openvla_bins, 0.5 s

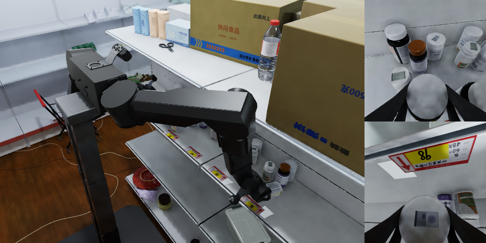R 308 269 1038, 61 51 60, -33 -52 79, 53. L -123 -138 1540, 78 20 59, 43 52 -74, 48. Camera 870, 0 -83 -56

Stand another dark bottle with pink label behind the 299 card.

129 114 119 128 128 128 32 128 129 127 128 128 128 14
